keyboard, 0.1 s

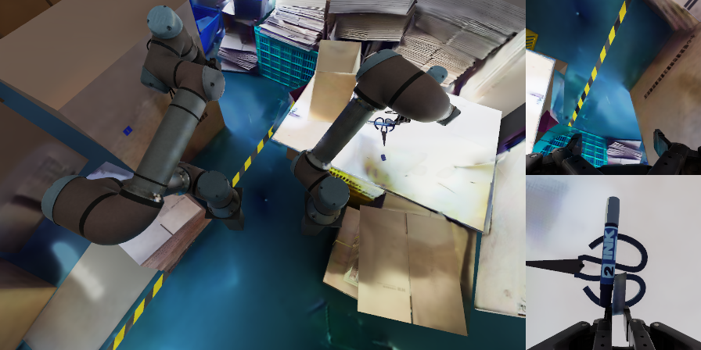R 688 985 766, -1 100 0, 14 0 99, 16. L -243 602 713, 5 89 46, -100 2 8, 87. Camera 1019, -3 90 42, 100 4 0

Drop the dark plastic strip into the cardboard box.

R> a14 r24 w4 x16
